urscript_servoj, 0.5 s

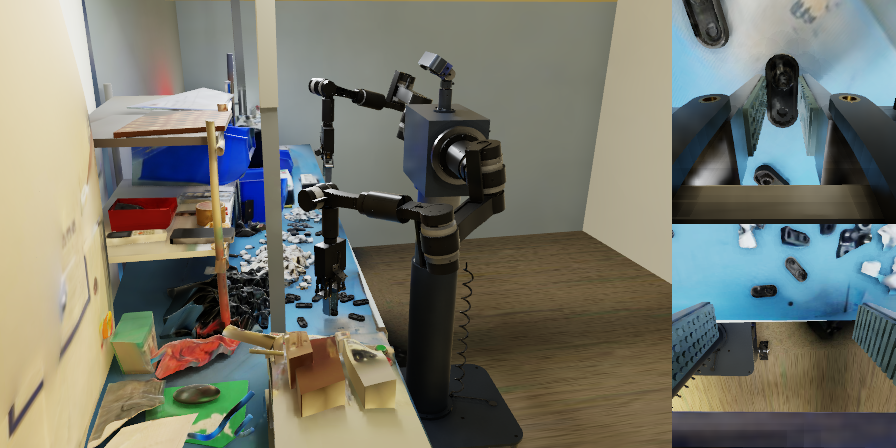R joints 18 5 -113 98 104 28, 324 -430 233, 2 1 -100, 1 -100 -1, 84. L joints 10 45 -96 97 -84 -6, 377 255 41, 0 0 -100, 71 71 0, 21. Camera 521 1776 857, -10 -93 -34, -99 10 0
servoj([0.3071, 0.0836, -1.9684, 1.7120, 1.8226, 0.4939]) # right
rq_move(0) # right
servoj([0.1707, 0.7838, -1.6674, 1.7016, -1.4613, -0.0990]) # left
rq_move(191) # left

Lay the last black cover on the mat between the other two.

servoj([0.2216, 0.7799, -1.6470, 1.7383, -1.4269, -0.0836]) # left
rq_move(141) # left
